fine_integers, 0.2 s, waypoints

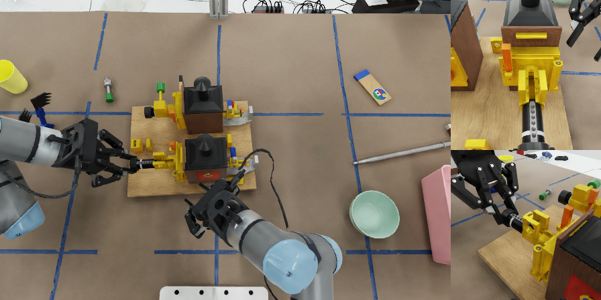R 324 45 118, 51 57 -65, 75 -67 1, 46. L 403 210 108, 4 -65 -76, -100 -6 0, 32. Camera 187 -18 796, 35 -1 -94, 0 -100 1
32413,4523,11825,-23522,-10559,-10944,4634,40295,20976,10795,18704,-17652,6920,3223

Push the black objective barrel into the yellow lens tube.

32444,4497,11813,-23531,-10654,-10975,4708,40267,20493,10697,18595,-17662,6948,0
